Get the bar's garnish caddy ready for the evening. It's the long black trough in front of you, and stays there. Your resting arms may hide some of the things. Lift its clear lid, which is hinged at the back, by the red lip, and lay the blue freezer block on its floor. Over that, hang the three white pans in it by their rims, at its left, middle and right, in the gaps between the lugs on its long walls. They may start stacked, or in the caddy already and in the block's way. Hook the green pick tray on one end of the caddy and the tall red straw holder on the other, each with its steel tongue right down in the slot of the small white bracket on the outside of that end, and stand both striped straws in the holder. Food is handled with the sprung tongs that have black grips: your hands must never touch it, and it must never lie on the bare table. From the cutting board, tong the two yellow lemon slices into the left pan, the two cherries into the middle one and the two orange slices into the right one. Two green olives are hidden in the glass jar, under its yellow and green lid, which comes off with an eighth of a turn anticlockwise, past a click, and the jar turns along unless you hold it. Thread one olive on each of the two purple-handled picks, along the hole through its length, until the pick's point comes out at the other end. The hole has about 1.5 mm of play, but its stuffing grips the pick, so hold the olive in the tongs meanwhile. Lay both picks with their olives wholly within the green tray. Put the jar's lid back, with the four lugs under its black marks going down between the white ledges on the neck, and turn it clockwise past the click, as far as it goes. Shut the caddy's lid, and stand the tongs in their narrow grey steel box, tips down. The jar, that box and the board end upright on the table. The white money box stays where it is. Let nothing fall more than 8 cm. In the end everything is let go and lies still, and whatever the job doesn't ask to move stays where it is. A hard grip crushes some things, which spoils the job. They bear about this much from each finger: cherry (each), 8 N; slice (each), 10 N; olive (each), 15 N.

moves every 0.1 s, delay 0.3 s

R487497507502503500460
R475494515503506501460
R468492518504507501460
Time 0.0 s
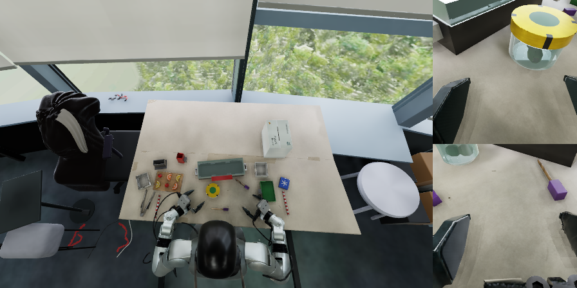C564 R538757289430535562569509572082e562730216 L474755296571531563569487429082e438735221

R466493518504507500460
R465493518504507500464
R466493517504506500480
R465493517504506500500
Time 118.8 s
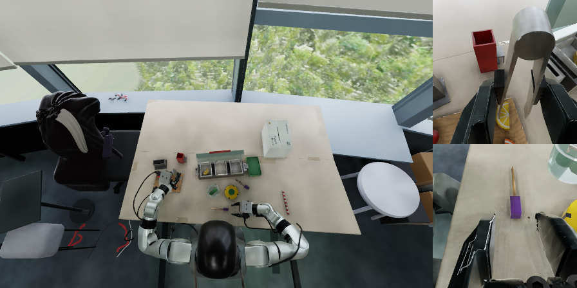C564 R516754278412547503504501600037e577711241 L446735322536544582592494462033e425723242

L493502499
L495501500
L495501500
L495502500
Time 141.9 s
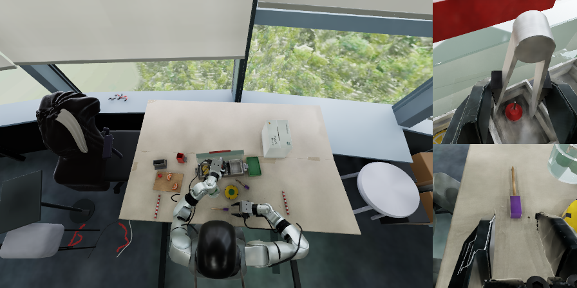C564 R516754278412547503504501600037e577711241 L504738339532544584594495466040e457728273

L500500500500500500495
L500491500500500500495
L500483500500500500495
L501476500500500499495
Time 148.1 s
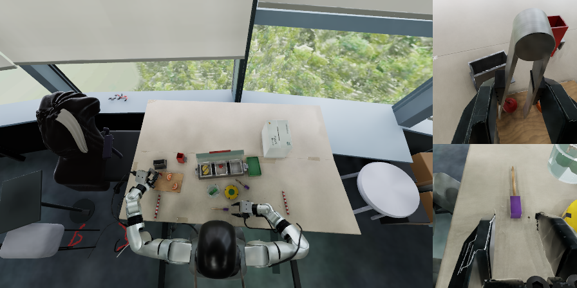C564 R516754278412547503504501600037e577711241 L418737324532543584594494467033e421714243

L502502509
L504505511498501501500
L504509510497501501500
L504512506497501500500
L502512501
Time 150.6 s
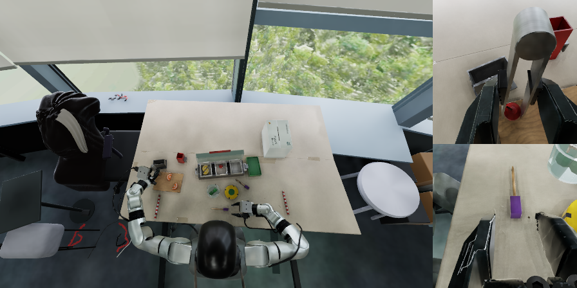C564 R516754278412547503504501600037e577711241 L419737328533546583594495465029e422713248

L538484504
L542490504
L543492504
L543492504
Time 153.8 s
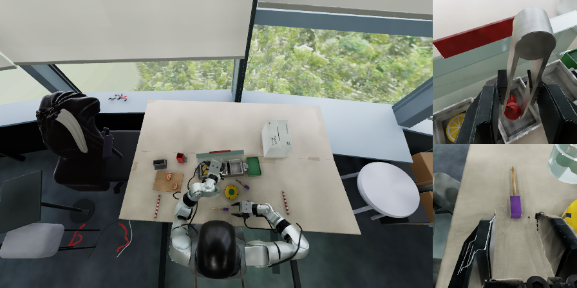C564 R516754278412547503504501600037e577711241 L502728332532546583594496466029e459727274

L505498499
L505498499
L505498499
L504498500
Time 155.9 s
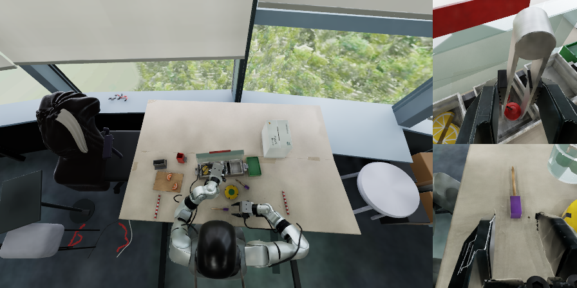C564 R516754278412547503504501600037e577711241 L505734332533544584594496465029e458730271

L498511501
L498508501
L497505500
L498503500
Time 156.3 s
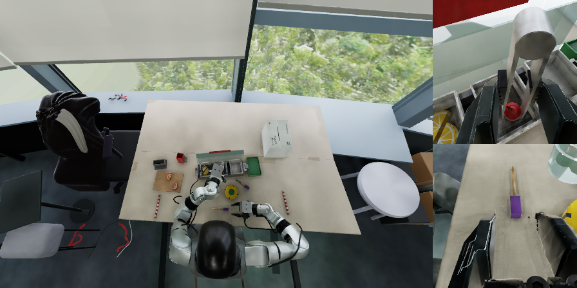C564 R516754278412547503504501600037e577711241 L505736331534543584593495465029e458731270

L498503500
L498503500
L498503500
L498503500
L499502500
hold
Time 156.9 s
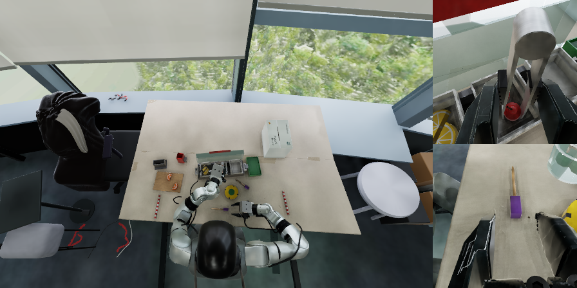C564 R516754278412547503504501600037e577711241 L505738332533544584594496465029e457731270

L500500500500500500514
hold
L500500500500500500495
L500500500500500500495
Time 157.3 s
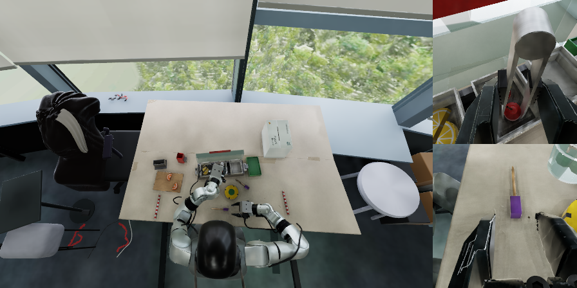C564 R516754278412547503504501600037e577711241 L505738332533544584594496465032e457732270

L500500500500500500495
L500500500500500500495
L500500500500500500495
L500492500500500500495
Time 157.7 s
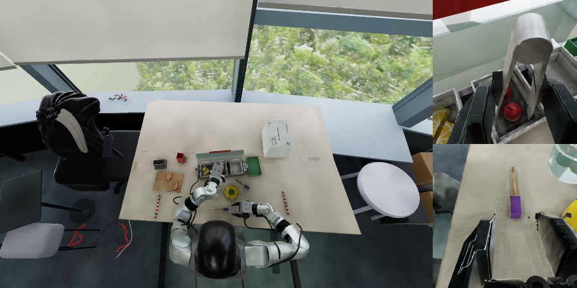C564 R516754278412547503504501600037e577711241 L505738332533544584594496465037e457732270

L500484500500500500495
L501476499500500500495
L502474499500501499509
L502483499
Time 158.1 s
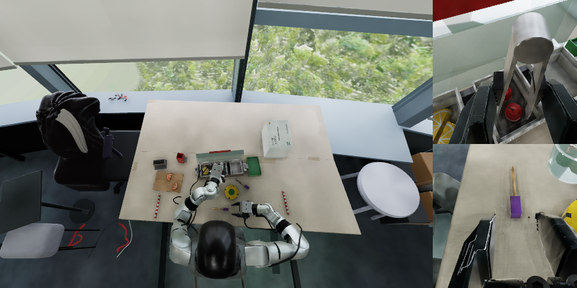C564 R516754278412547503504501600037e577711241 L504737332532544584594496466034e458731270

L502492498
L501497499
L502497499
L502497499
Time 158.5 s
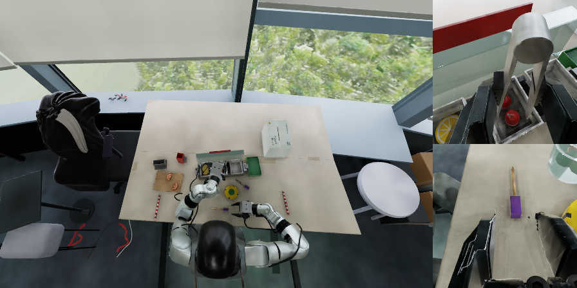C564 R516754278412547503504501600037e577711241 L504730332532544584594496466035e459729273

L502497499
L502497499
L501498500
hold
hold
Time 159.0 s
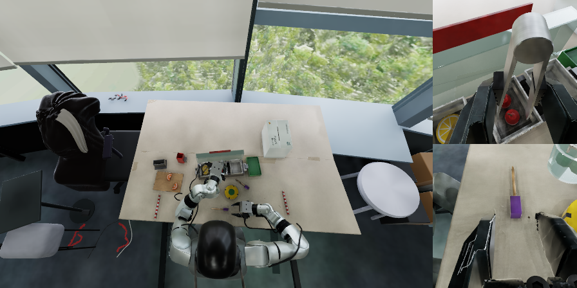C564 R516754278412547503504501600037e577711241 L504730332533544584594496466035e459728273

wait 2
L500494500500500500504
L500488500
L485490498502499500500
L470495496502498500500
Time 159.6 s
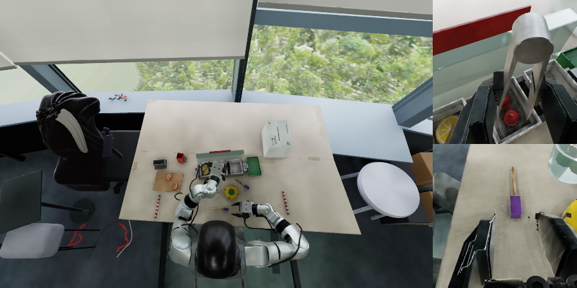C564 R516754278412547503504501600037e577711241 L505729332533544584594496465035e459728273

L461497495504498500500
L463496494503499499500
L462497494503498499500
L464497494
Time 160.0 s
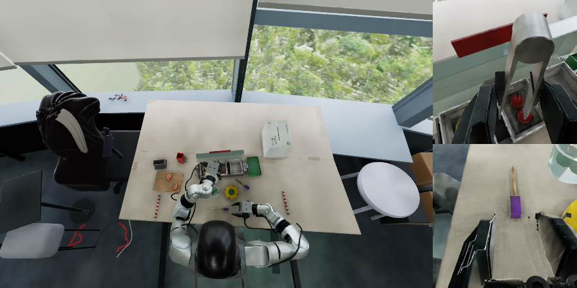C564 R516754278412547503504501600037e577711241 L497726332531542585595497468033e455728272

L463499494501498499500
L462500494500498499500
L461502494499498499500
L461502494498497499500
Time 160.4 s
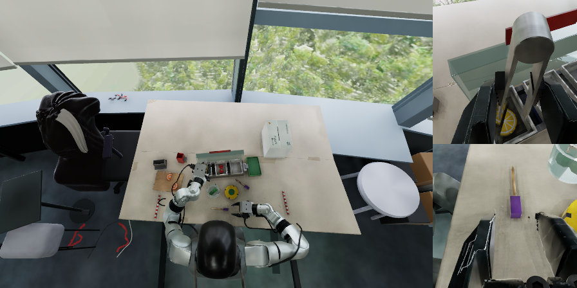C564 R516754278412547503504501600037e577711241 L483726330529539587595498470033e445728267

L460503493497497499500
L461504493497497499500
L459506493498497500500
L458507494498496499500
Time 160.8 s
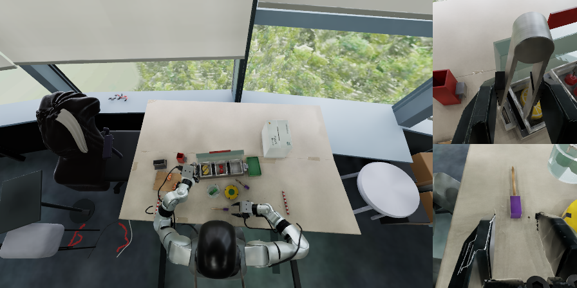C564 R516754278412547503504501600037e577711241 L470727328526541587596497472033e436727260

L456506495499495500500
L456506496500495499500
L456508496500495500500
L457507497501495500500
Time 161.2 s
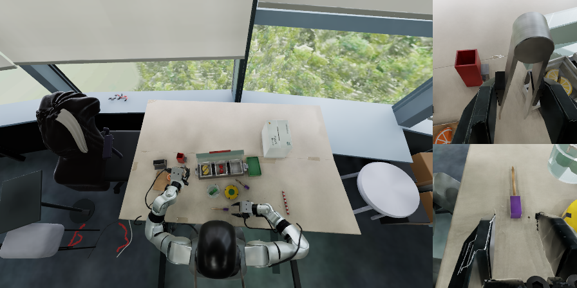C564 R516754278412547503504501600037e577711241 L457730325525545586596495474033e429725252

L469503499501496501500
L473502499502497501500
L475504498502497501500
L474506498501496501500
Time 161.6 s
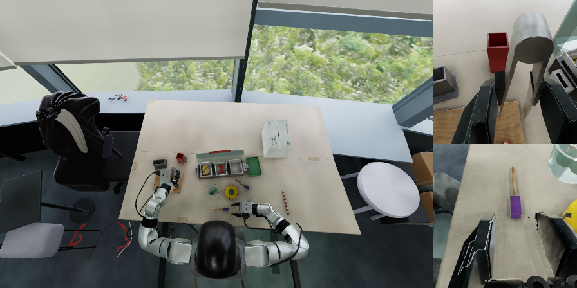C564 R516754278412547503504501600036e577711241 L444733324523546586597494478033e425723245

L478503499501497501500
L480502499501497501500
L482502498501497501500
L483502498501498501500
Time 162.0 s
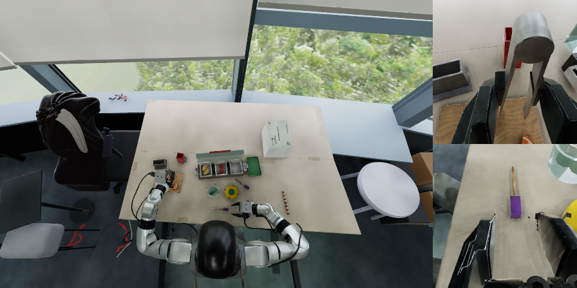C564 R516754278412547503504501600036e577711241 L438735324522545587598493479033e424722242

L484502498
L484502498501498502500
L485502498501497502500
L488501499500497502500
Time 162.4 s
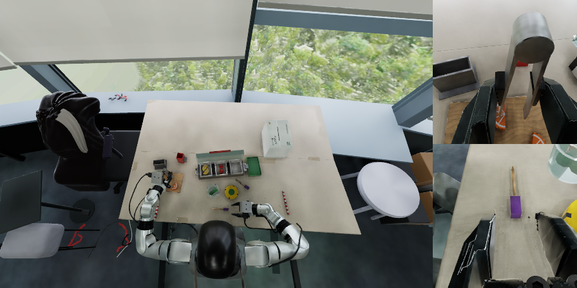C564 R516754278412547503504501600036e577711241 L435736323522544587598493480033e424722240

L491500499
L492500499
L493500498
L493500498
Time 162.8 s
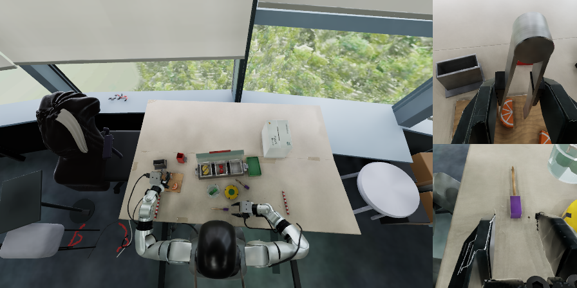C564 R516754278412547503504501600036e577711241 L432737323521543588598493480033e424722240

L493500499
L495501499
L496501499
L497500499
hold
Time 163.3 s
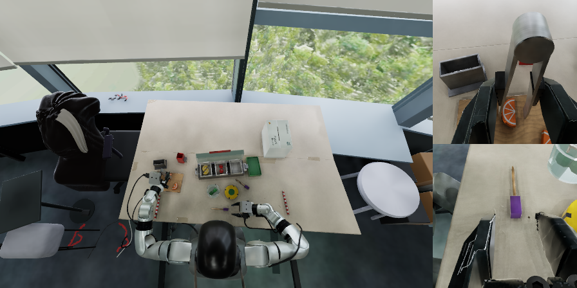C564 R516754278412547503504501600036e577711241 L431737323520544588598494481033e424721239

hold
hold
hold
L501502505
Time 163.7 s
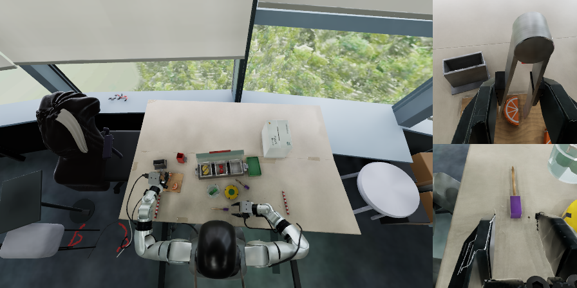C564 R516754278412547503504501600036e577711241 L430737323519544588598494482033e424721239

L502503510500501500500
L503506508
L502509503
L502510500
L502512500
L502512500
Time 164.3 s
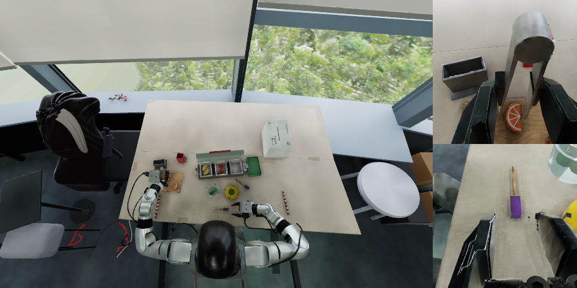C564 R516754278412547503504501600036e577711241 L430738325519544588598495482033e424721241

L502511500
L502508500
L503506500
L503504500
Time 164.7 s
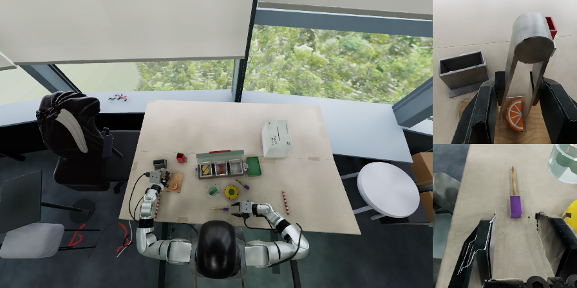C564 R516754278412547503504501600036e577711241 L430741325518544588598495482033e424722241

L503503500
L502502500500501500490
L503502500
L503502500500501499493
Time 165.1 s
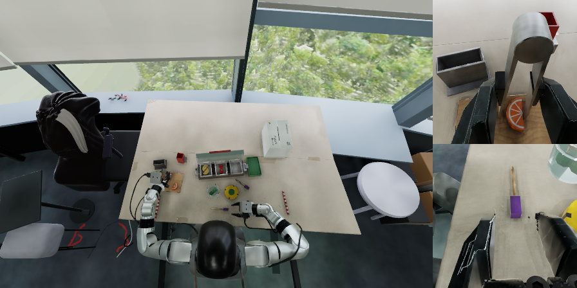C564 R516754278412547503504501600036e577711241 L430742325518544588598495482033e425723241

L503502499499501499494
L502502499499501499494
L502502499499500500494
L501487500500500500504
